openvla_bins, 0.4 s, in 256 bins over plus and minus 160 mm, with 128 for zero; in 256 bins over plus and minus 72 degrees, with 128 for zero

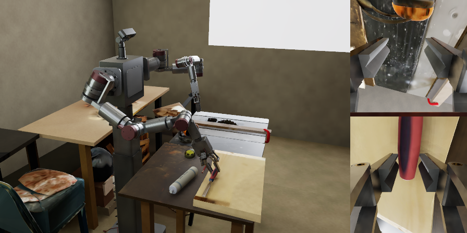R 211 286 1658, 46 83 33, -86 31 41, 27. L 168 -46 2183, 19 97 12, 19 -16 97, 49. Camera 901, 0 -94 -34

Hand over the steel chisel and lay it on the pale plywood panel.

129 128 129 128 129 128 129 127 128 129 128 128 128 153
